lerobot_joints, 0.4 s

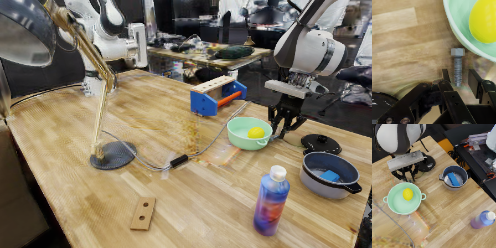R joints -8 35 -3 -123 43 148 43, 522 -53 20, 1 34 -94, 100 -6 -1, 31. Camera 217 588 428, 70 -52 -49, -61 -79 -2
{"j1.pos": -7.5, "j2.pos": 35.1, "j3.pos": -2.6, "j4.pos": -123.2, "j5.pos": 43.4, "j6.pos": 147.9, "j7.pos": 43.3, "grip.pos": 35}

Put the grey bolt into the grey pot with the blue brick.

{"j1.pos": -7.5, "j2.pos": 35.1, "j3.pos": -2.6, "j4.pos": -123.3, "j5.pos": 43.4, "j6.pos": 147.9, "j7.pos": 43.1, "grip.pos": 0}
